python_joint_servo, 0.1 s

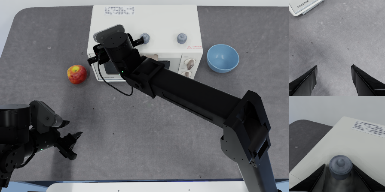R joints 49 125 105 -2 22 8, 477 126 210, 84 38 -39, 42 -91 1, 36. L joints -5 45 43 -53 22 31, 207 223 168, 48 -42 -77, -66 -75 0, 48. Camera 5 23 779, 44 0 -90, -2 -100 -1
right.servo_j([0.849, 2.188, 1.826, -0.043, 0.385, 0.136])
right.gripper.move(0.036)
left.servo_j([-0.082, 0.789, 0.746, -0.923, 0.378, 0.534])
left.gripper.move(0.048)

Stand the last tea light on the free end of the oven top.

right.gripper.move(0.038)
left.gripper.move(0.049)
